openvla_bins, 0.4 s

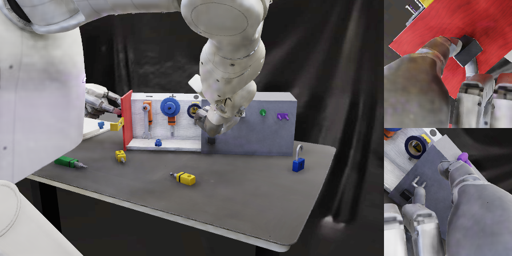R 51 -54 962, -35 -28 90, 0 -96 -30, 33, tips -45 -78 197, -41 -118 196, -23 -77 97, -3 -80 91, 15 -86 82. L -224 -54 1143, 81 58 -2, 17 -20 96, 17, tips -40 86 195, -40 111 195, -20 77 100, 0 78 93, 19 82 85. Camera 397, 0 -96 -29

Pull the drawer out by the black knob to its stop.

128 128 128 128 128 128 98 128 128 128 128 128 128 128 128 128 128 128 128 128 128 128 112 128 129 128 128 128 15 128 128 128 128 128 128 128 128 128 128 128 128 128 128 128
